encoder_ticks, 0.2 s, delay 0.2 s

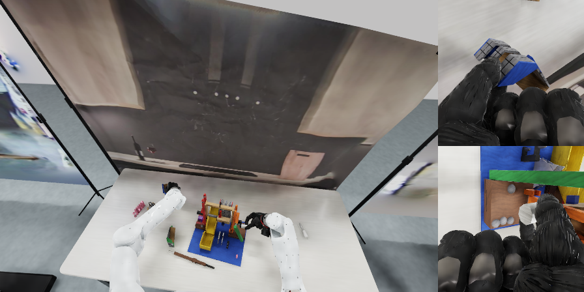R joints -75 -63 84 -93 -32 19 67, 445 -176 144, -24 88 -41, -67 16 72, 15, tips 0 -126 181, -7 -160 180, -4 -125 121, 9 -127 111, 20 -126 101. L joints 25 -63 -4 -53 46 22 -36, 639 289 101, -2 9 -100, 93 38 2, 0, tips 12 134 178, 3 155 177, 1 125 124, 13 124 111, 23 124 101. Camera -57 -39 1274, 71 3 -71, 5 -100 1
1196,1328,3000,985,1682,2260,2815,15,0,-126,181,-7,-160,180,-4,-125,121,9,-127,111,20,-126,101,2330,1335,1998,1442,2575,2302,1634,0,12,134,178,3,155,177,1,125,124,13,124,111,23,124,101

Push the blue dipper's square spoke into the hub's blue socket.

1209,1332,3001,988,1683,2266,2819,0,-1,-126,181,-7,-161,180,-4,-125,121,9,-127,110,20,-126,100,2316,1444,1971,1235,2547,2342,1571,0,12,134,178,3,155,177,1,125,124,13,124,111,23,124,101
